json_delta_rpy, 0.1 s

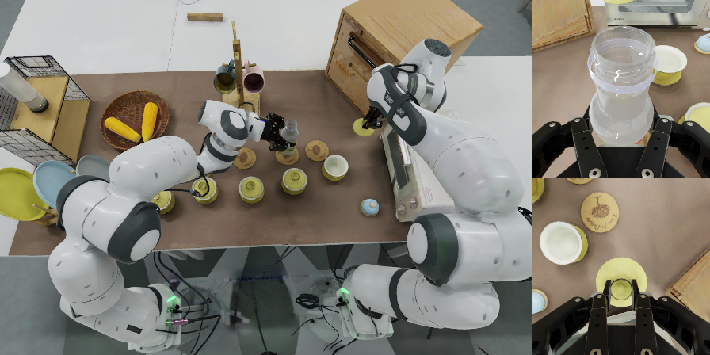R 554 -399 180, 5 17 -99, 96 -29 0, 29. L 541 -141 120, 4 -83 -56, -100 -3 -2, 63. Camera 12 -26 1025, 38 -2 -92, -4 -100 0

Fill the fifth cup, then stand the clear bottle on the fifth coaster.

{"right": {"grip": 0.00}, "left": {"grip": 0.26}}
